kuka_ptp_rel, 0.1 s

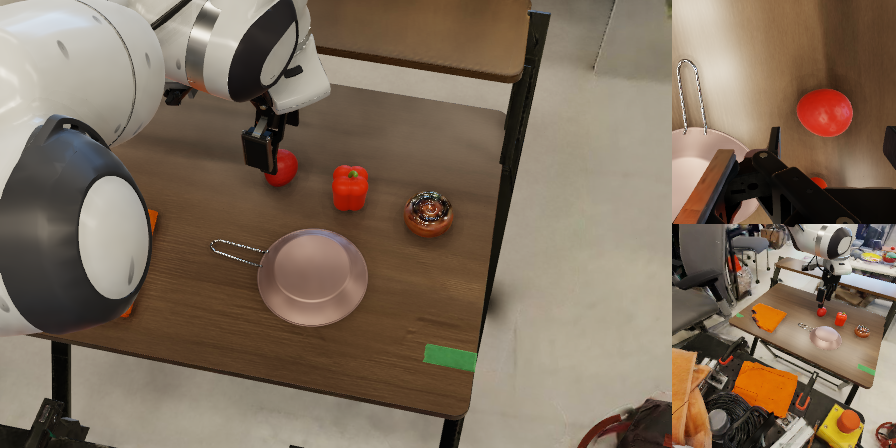R joints 17 60 -23 -74 24 130 85, 739 6 69, 0 1 -100, 99 -10 0, 76. Camera 98 -214 987, 51 12 -85, 22 -97 0

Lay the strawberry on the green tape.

; hold
